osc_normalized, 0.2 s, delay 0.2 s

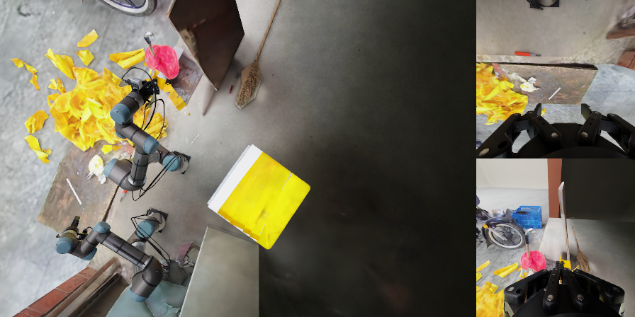R 90 -653 936, 2 -76 -65, -100 -5 3, 3. L 375 314 612, 46 2 -89, -2 100 1, 88. Camera -464 -387 2109, 1 -4 -100, -94 -35 0

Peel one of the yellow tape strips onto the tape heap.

[0.328, 0.115, -0.110, 0.028, -0.002, 0.156, 1.00, 0.000, 0.000, 0.000, 0.000, 0.000, 0.000, -1.00]
